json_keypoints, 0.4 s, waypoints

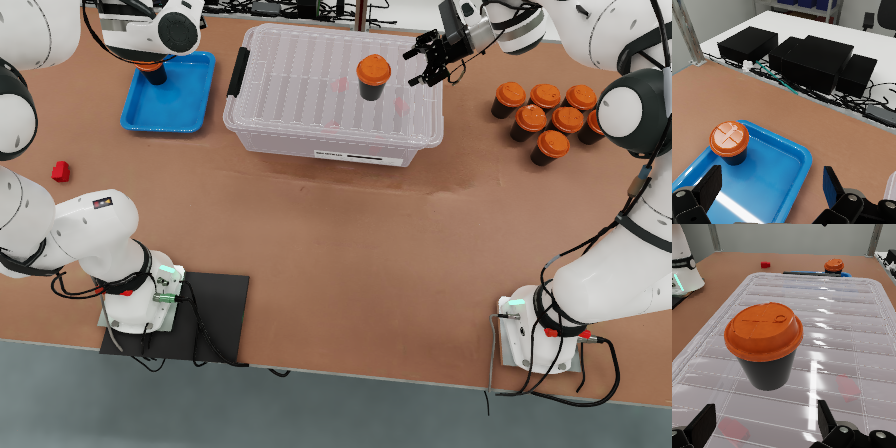R 577 -129 243, -15 80 -58, 98 18 1, 89. L 605 491 296, 68 41 -60, 51 -86 -1, 89. Camera -202 -2 1038, 37 2 -93, 9 -100 1
{"right": {"points": [595.0, -225.9, 312.3, 523.8, -139.4, 242.9, 630.9, -119.4, 243.6]}, "left": {"points": [522.5, 441.5, 368.7, 632.4, 444.3, 296.1, 576.8, 537.6, 296.7]}}

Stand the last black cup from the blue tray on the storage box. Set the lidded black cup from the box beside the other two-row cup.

{"right": {"points": [588.5, -227.3, 317.7, 516.4, -141.2, 248.5, 623.8, -120.7, 248.6]}, "left": {"points": [538.8, 543.5, 314.3, 649.3, 565.4, 245.8, 578.9, 648.7, 245.9]}}
